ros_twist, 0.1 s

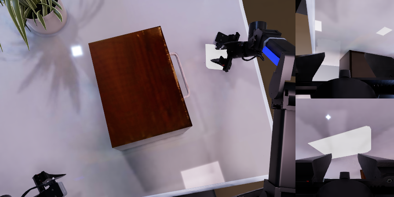R 535 -358 19, 36 52 -78, -79 61 4, 59. L 170 299 96, 20 -68 -70, 95 30 -3, 90. Camera 196 23 917, 24 -6 -97, -25 -97 0

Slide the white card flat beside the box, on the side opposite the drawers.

right_twist: {linear: {x: -0.041, y: -0.013, z: -0.043}, angular: {x: -0.06, y: 0.19, z: -0.03}}
right_gripper: {position: 0.060}
left_twist: {linear: {x: -0.010, y: 0.010, z: -0.018}, angular: {x: -0.09, y: -0.01, z: -0.04}}
left_gripper: {position: 0.090}
